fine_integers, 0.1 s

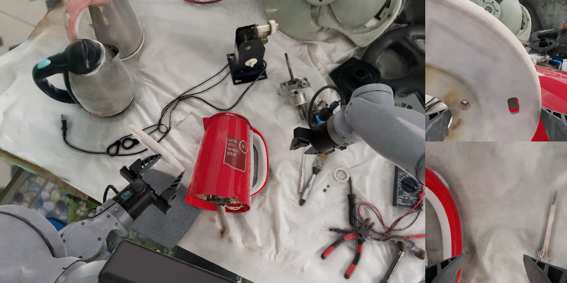R 420 -131 83, -16 33 -93, 22 -91 -36, 43. L 252 153 160, 91 -32 -27, -34 -94 0, 64. Camera 97 -5 942, 30 11 -95, 34 -94 0
41984,-13101,8266,-27625,-3472,1668,4338,25249,15326,16026,23126,-3985,17619,6427

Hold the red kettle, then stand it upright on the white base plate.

41575,-12712,8064,-27637,-3502,1586,4354,25236,15340,16011,23125,-3996,17608,2354
